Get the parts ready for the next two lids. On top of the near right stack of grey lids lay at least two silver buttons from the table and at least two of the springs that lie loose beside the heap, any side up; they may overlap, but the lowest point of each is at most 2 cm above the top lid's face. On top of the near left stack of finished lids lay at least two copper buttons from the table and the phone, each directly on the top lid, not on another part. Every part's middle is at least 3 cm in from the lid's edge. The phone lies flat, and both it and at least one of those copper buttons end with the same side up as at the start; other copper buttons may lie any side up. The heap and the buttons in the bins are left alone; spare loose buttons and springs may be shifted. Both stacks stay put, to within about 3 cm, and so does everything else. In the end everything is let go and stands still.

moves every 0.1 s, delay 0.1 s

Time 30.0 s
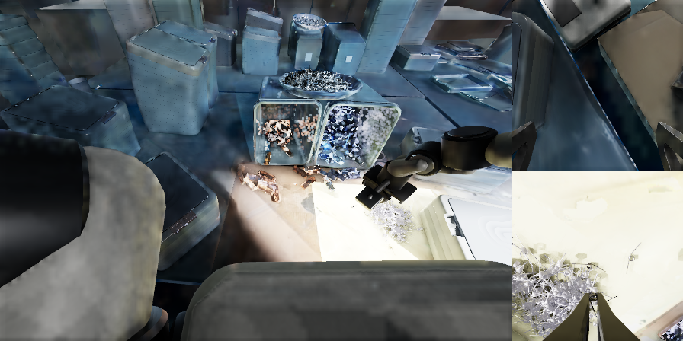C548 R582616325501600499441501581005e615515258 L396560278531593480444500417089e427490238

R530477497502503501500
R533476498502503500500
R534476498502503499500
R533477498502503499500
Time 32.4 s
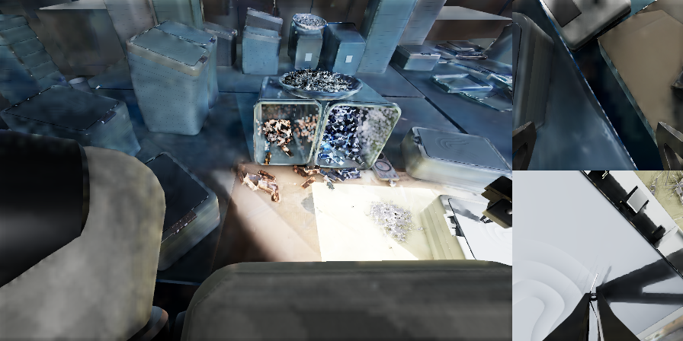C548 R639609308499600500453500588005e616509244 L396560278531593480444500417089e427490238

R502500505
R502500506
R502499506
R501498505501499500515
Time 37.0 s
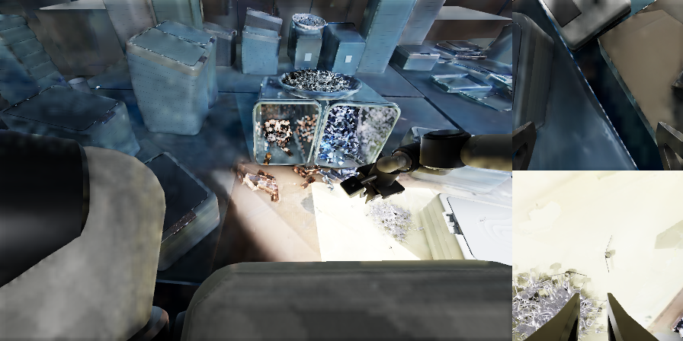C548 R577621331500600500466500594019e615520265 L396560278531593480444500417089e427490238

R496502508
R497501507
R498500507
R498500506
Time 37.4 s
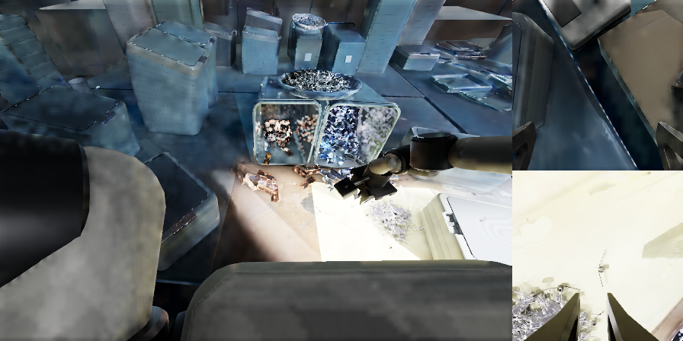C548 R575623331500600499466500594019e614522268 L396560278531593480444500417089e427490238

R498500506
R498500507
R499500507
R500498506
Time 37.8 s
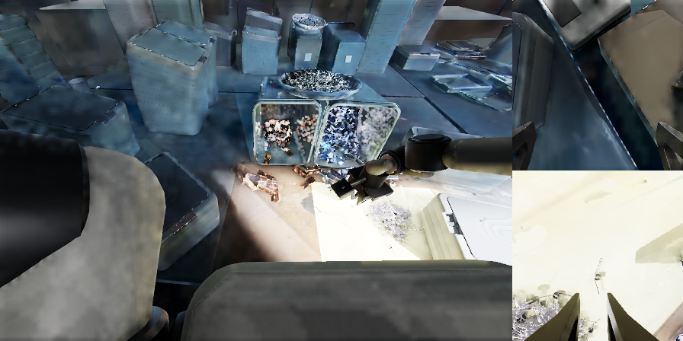C548 R574624332500600499465500594019e614523269 L396560278531593480444500417089e427490238

R501497506
R501496506
R501496506
R502496505
R501496505
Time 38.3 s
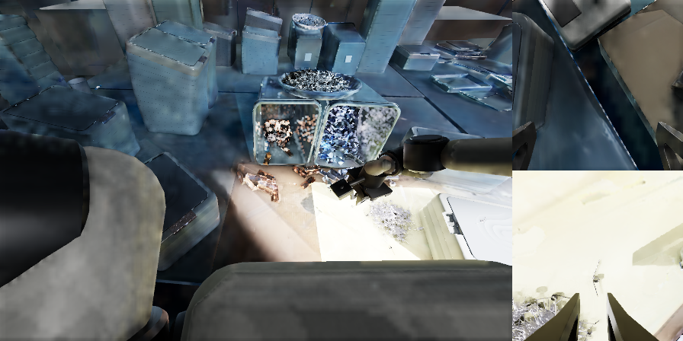C548 R574625332500600500466500594019e614524269 L396560278531593480444500417089e427490238

R501497503
R501498502
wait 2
R501501501500501500500
R502503501
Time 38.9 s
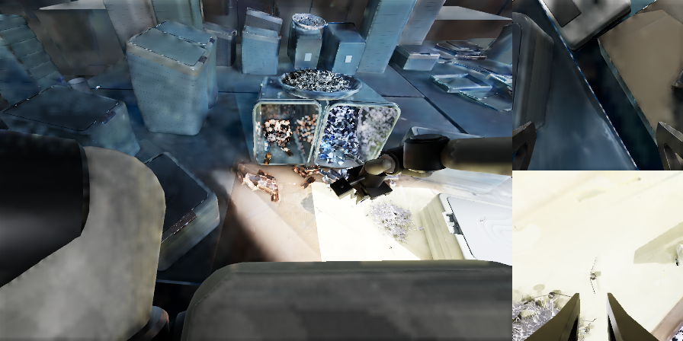C548 R574624333500600501466499594019e614524269 L396560278531593480444500417089e427490238

R501504501
R500505499499501500500
R499505498
R500506498
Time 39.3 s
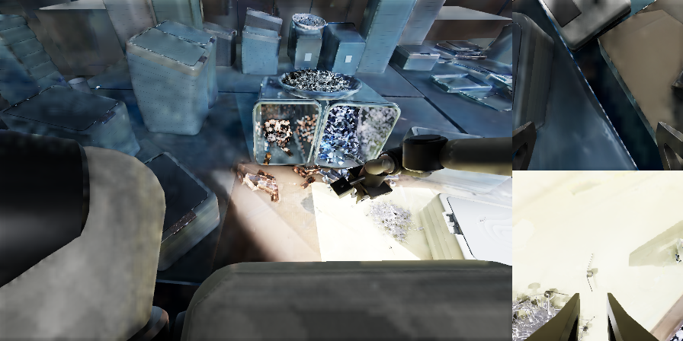C548 R575625334501600501468499595019e614524270 L396560278531593480444500417089e427490238

R500506499499501501500
R500506499
R499505498
R498506498
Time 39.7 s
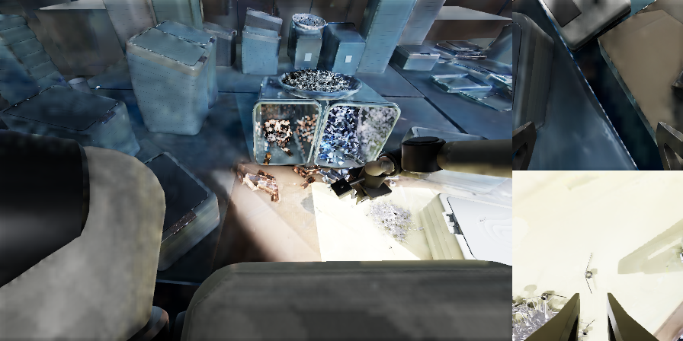C548 R576627334501600501468499595019e614525270 L396560278531593480444500417089e427490238

R498507498
R497506497
R497505497
R498506498
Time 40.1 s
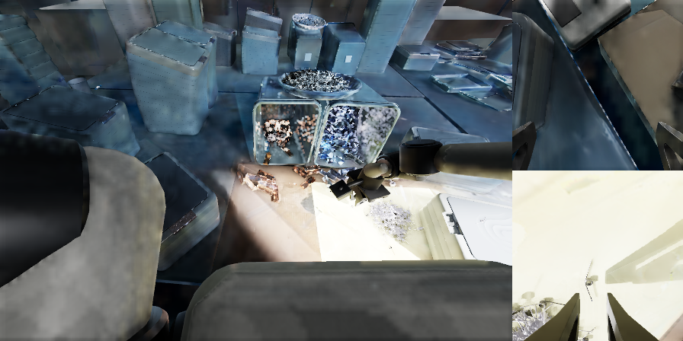C548 R575629334500600501469499595019e614526271 L396560278531593480444500417089e427490238

R499507498
R499506497
R499505498
R499506498
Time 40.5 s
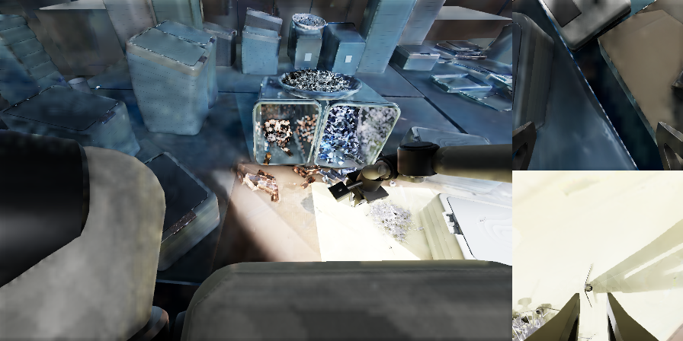C548 R575631334500600501469499595019e613527272 L396560278531593480444500417089e427490238

R499507497
R498506497
R498506498
R499506498
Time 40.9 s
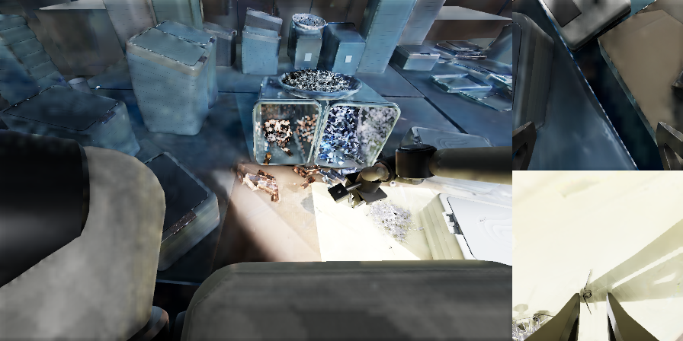C548 R575633334500600501469499595019e613528272 L396560278531593480444500417089e427490238

R499506498
R500500500
hold
R500500499
R498500497
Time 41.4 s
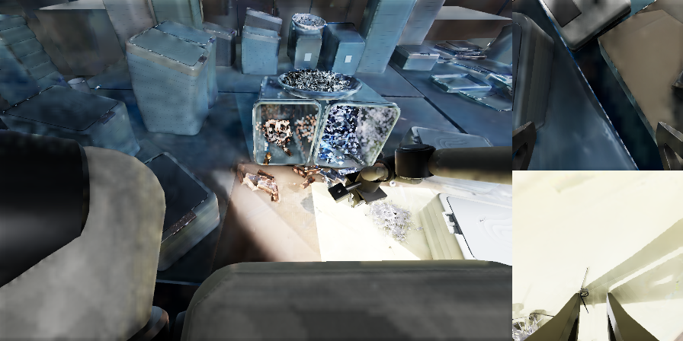C548 R576632335500600501469499595019e613529273 L396560278531593480444500417089e427490238

R498500496
R497501495
R496502493
R496502493
R495502492
R496502493
R497502494
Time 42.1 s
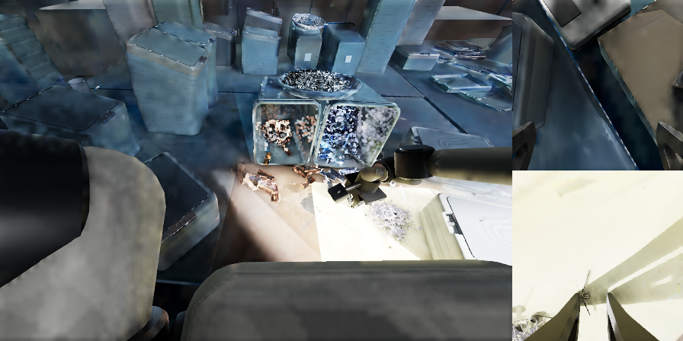C548 R575633334500600501469499595020e613529273 L396560278531593480444500417089e427490238

R496502494498498501495
R496502494498498501495
R497502494499499501492
R498502495499499500494
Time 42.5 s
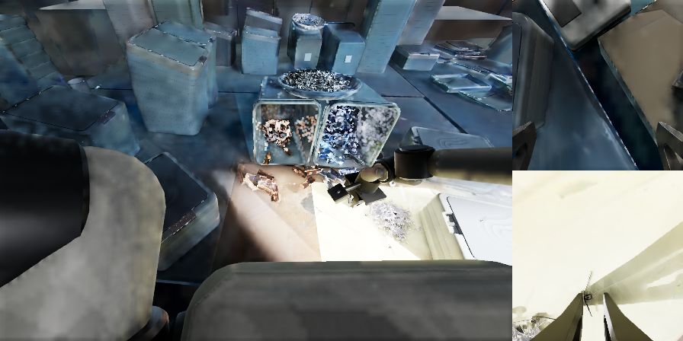C548 R575633334500600501469499595014e613529272 L396560278531593480444500417089e427490238

R497502495499499500494
R498502496499499500495
R497502496499500501495
R497502497499500501495
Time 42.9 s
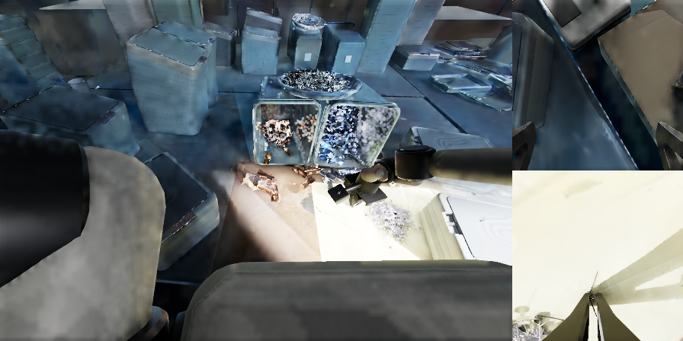C548 R575633334501600501468499595005e613528272 L396560278531593480444500417089e427490238

R497502497499500501495
R498502497499499500495
R498501497499499500506
R497502497
R498486496
R499471496
R513459494500496501500
R532457493501494500500
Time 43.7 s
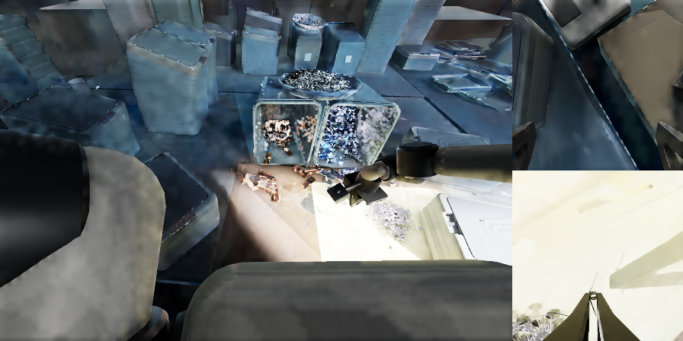C548 R574626332499600499464500593005e614524268 L396560278531593480444500417089e427490238

R545462488501494499500
R546465487501492499500
R546466485501490499500
R549466487501490498500
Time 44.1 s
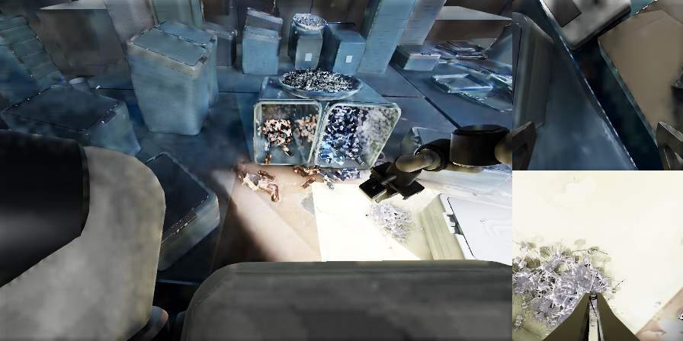C548 R589613325497600499452500588005e616514255 L396560278531593480444500417089e427490238

R548471489501492498500
R543476489501493498500
R535481490501494498500
R536484490501494498500
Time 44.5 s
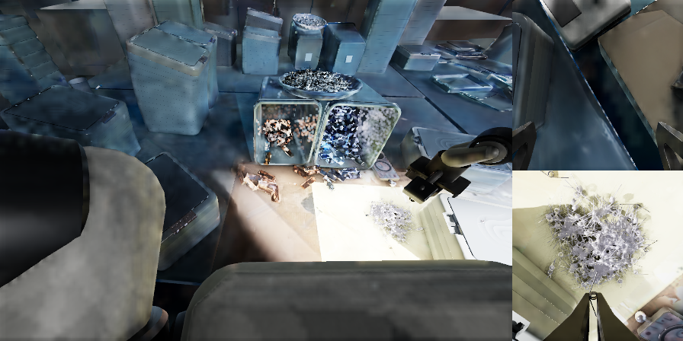C548 R604605320498600498442500582005e616509247 L396560278531593480444500417089e427490238

R538485490501493499500
R538487490501494499500
R538491489501494499500
R537496487501493500500
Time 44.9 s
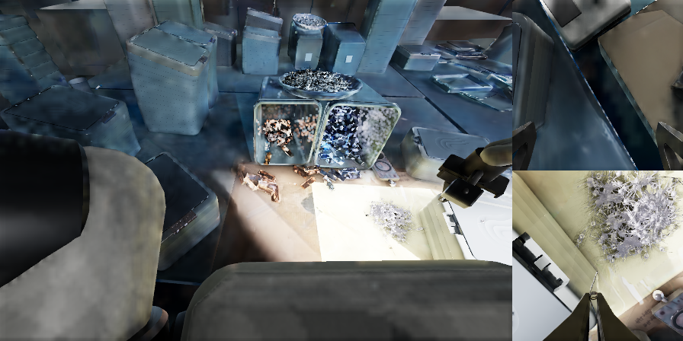C548 R617601317499600500434499575005e615507244 L396560278531593480444500417089e427490238

R537497487500494499500
R537497487500494499500
R536498487500493500500
R536499486500495500500
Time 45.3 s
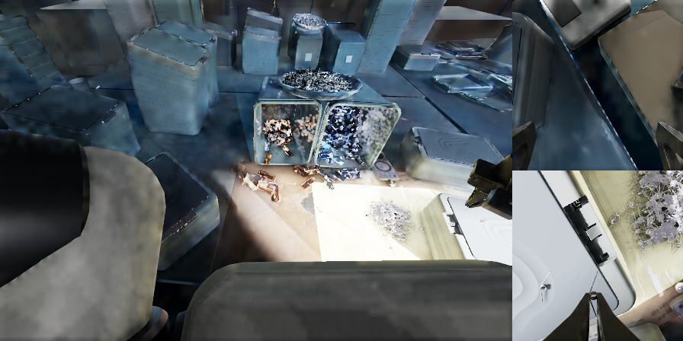C548 R629601313499600500427499569005e616508244 L396560278531593480444500417089e427490238

R530506488500496499500
R524510491500496500500
R521510491499497500500
R516508495500498500500
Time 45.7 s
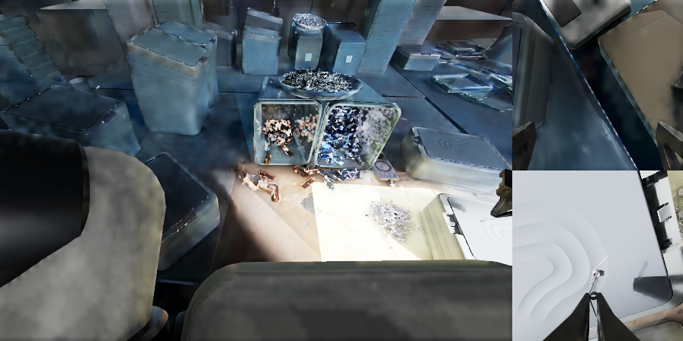C548 R642605308500600500423500564005e616509247 L396560278531593480444500417089e427490238

R510505497500498500500
R508505498
R506505499
R505505499
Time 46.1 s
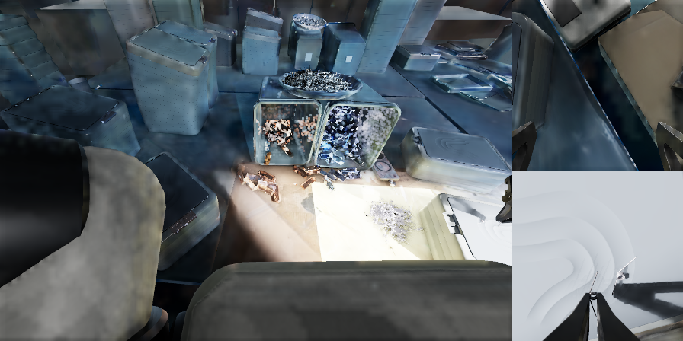C548 R645608307500600500422500563005e617511249 L396560278531593480444500417089e427490238

R505504500
R505503500
R505502501
R505502502
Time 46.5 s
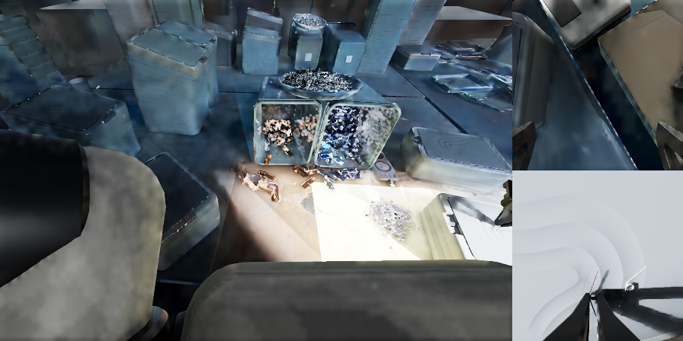C548 R646610306499600499422500563005e617512250 L396560278531593480444500417089e427490238

R506502502
R505501502
R505499502501500499515
R504499502501500499515
